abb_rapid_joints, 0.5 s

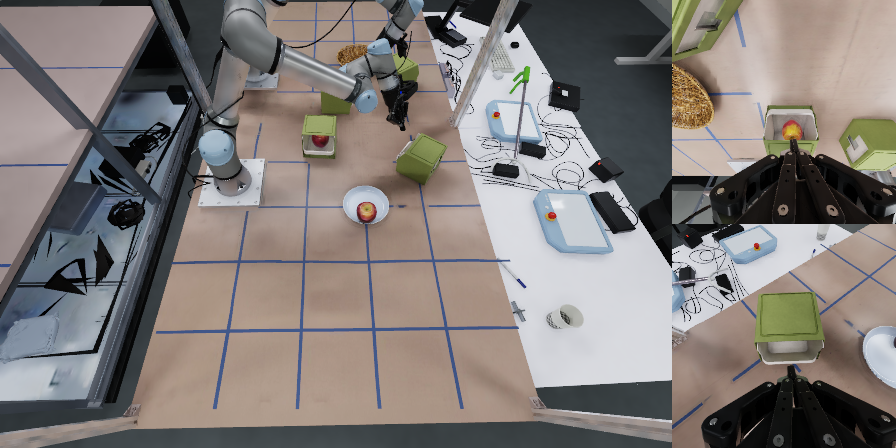R joints 100 -62 93 -142 -113 44, 703 -212 167, 40 -30 -87, -62 -79 -1, 0. L joints -99 -127 -58 -114 86 -6, 575 139 198, -51 2 -86, -3 -100 0, 0. Camera 424 -1133 1005, 0 49 -87, 100 -1 0
T_ROB_R: MoveAbsJ [100.5,-62.0,92.8,-142.3,-113.1,44.3], vmax, fine, tool0;
T_ROB_R: g_MoveTo 0.2;
T_ROB_L: MoveAbsJ [-98.7,-127.2,-58.0,-114.4,86.5,-6.4], vmax, fine, tool0;
T_ROB_L: g_MoveTo 0.0;

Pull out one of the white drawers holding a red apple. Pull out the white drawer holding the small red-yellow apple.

T_ROB_R: MoveAbsJ [97.5,-54.8,92.5,-150.8,-111.6,40.3], vmax, fine, tool0;
T_ROB_R: g_MoveTo 0.3;
T_ROB_L: MoveAbsJ [-99.3,-123.4,-75.9,-100.2,86.4,-6.5], vmax, fine, tool0;
